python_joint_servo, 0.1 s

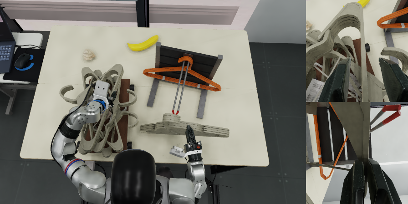R joints 23 2 -31 -48 -56 -32 23, 234 -185 231, 98 17 7, -6 -7 100, 5. L joints -62 56 -20 -6 -105 64 45, 382 131 246, 79 -22 -57, -27 -96 0, 35. Camera -11 -45 1102, 38 0 -93, 1 -100 0
right.servo_j([0.394, 0.034, -0.543, -0.833, -0.980, -0.558, 0.405])
right.gripper.move(0.005)
left.servo_j([-1.077, 0.969, -0.347, -0.102, -1.840, 1.119, 0.782])
left.gripper.move(0.035)

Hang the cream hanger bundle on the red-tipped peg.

right.servo_j([0.385, 0.029, -0.542, -0.828, -0.985, -0.552, 0.411])
right.gripper.move(0.000)
left.gripper.move(0.036)
